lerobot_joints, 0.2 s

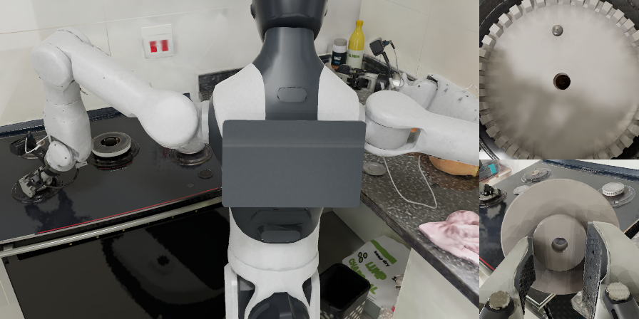R joints -160 -22 167 -132 11 -44 10, 312 -199 314, 42 91 7, 90 -40 -19, 28. L joints 117 33 -54 -104 -83 11 30, 273 700 -2, 34 63 -70, 87 -50 -3, 105. Camera -937 144 856, 83 -4 -55, -5 -100 0
{"right_j1.pos": -160.3, "right_j2.pos": -22.0, "right_j3.pos": 167.1, "right_j4.pos": -132.2, "right_j5.pos": 11.2, "right_j6.pos": -44.1, "right_j7.pos": 10.3, "right_grip.pos": 23, "left_j1.pos": 117.0, "left_j2.pos": 32.9, "left_j3.pos": -53.6, "left_j4.pos": -104.0, "left_j5.pos": -82.8, "left_j6.pos": 11.4, "left_j7.pos": 29.6, "left_grip.pos": 87}

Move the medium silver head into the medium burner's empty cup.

{"right_j1.pos": -160.3, "right_j2.pos": -22.0, "right_j3.pos": 167.1, "right_j4.pos": -132.2, "right_j5.pos": 11.2, "right_j6.pos": -44.1, "right_j7.pos": 10.3, "right_grip.pos": 0, "left_j1.pos": 117.0, "left_j2.pos": 32.9, "left_j3.pos": -53.8, "left_j4.pos": -104.0, "left_j5.pos": -82.8, "left_j6.pos": 11.6, "left_j7.pos": 29.6, "left_grip.pos": 53}
